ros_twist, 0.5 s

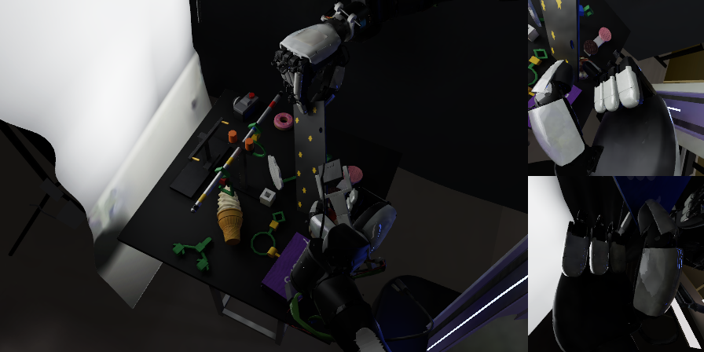R 401 -76 234, -45 74 -50, -69 -64 -33, 2, tips 36 85 67, 38 56 71, 22 74 7, 37 72 -7, 50 71 -23. L 311 59 151, 63 -34 -70, -69 -65 -31, 15, tips 25 -91 76, 25 -49 77, 19 -76 9, 34 -74 0, 49 -77 -18. Camera 273 443 832, 21 -50 -84, -92 -40 0

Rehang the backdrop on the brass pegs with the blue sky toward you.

right_twist: {linear: {x: 0.000, y: 0.000, z: 0.000}, angular: {x: 0.00, y: 0.00, z: 0.00}}
right_gripper: {position: 0.000}
right_thumb: {thumb_x: 0.000, thumb_y: 0.000, thumb_z: 0.000}
right_index: {index_x: 0.000, index_y: 0.000, index_z: 0.000}
right_middle: {middle_x: 0.000, middle_y: 0.000, middle_z: 0.000}
right_ring: {ring_x: 0.000, ring_y: 0.000, ring_z: 0.000}
right_little: {little_x: 0.000, little_y: 0.000, little_z: 0.000}
left_twist: {linear: {x: -0.023, y: 0.021, z: 0.009}, angular: {x: 0.00, y: 0.00, z: 0.00}}
left_gripper: {position: 0.021}
left_thumb: {thumb_x: 0.000, thumb_y: 0.000, thumb_z: 0.000}
left_index: {index_x: 0.000, index_y: 0.000, index_z: 0.000}
left_middle: {middle_x: 0.000, middle_y: 0.000, middle_z: 0.000}
left_ring: {ring_x: 0.000, ring_y: 0.000, ring_z: 0.000}
left_little: {little_x: 0.000, little_y: 0.000, little_z: 0.000}
